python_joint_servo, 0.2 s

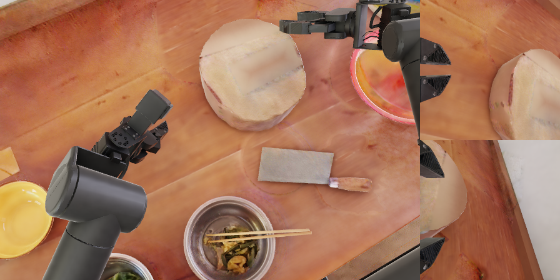R joints -31 -22 -9 -64 -12 46 48, 645 -314 161, 68 54 -49, 34 -83 -44, 83. L joints -26 31 -41 -112 -5 61 -37, 508 82 145, 46 -43 -78, -85 -48 -24, 16. Camera 178 85 893, 31 -12 -94, -37 -93 0
right.servo_j([-0.541, -0.377, -0.154, -1.116, -0.205, 0.797, 0.837])
right.gripper.move(0.083)
left.servo_j([-0.454, 0.546, -0.712, -1.950, -0.087, 1.062, -0.641])
left.gripper.move(0.016)

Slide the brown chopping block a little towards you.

right.servo_j([-0.572, -0.367, -0.150, -1.079, -0.201, 0.796, 0.822])
left.servo_j([-0.462, 0.542, -0.724, -1.934, -0.088, 1.043, -0.646])
